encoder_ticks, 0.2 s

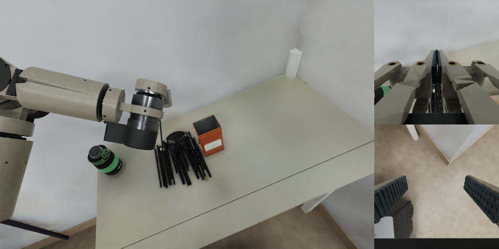R joints 118 -87 69 82 -9 -59 -154, 411 -447 -235, 32 -3 -95, -2 -100 2, 76. L joints -59 83 33 -94 -78 87 -108, 694 370 195, 49 50 -72, 48 -84 -25, 2. Base. Head 25 53. Camera 341 19 607, 53 39 -75, 35 -91 -23
3388,1056,2834,2984,1943,1382,295,76,1373,2991,2423,984,1160,3037,823,2,0,0,2048,2331,2650

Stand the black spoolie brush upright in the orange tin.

3388,1056,2834,2984,1943,1382,295,76,1354,3065,2402,932,1279,3103,708,0,0,0,2048,2330,2649
